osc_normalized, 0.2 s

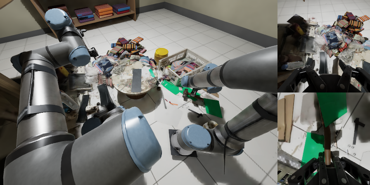R 403 -431 -163, -1 1 -100, -90 43 1, 26. L 398 380 191, 42 23 -88, 46 -89 -1, 88. Camera -116 -13 578, 57 8 -82, 8 -100 -4

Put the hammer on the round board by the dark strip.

[0.000, 0.000, -0.003, 0.000, 0.000, 0.000, 0.99, 0.000, 0.000, 0.000, 0.000, 0.000, 0.000, -1.00]
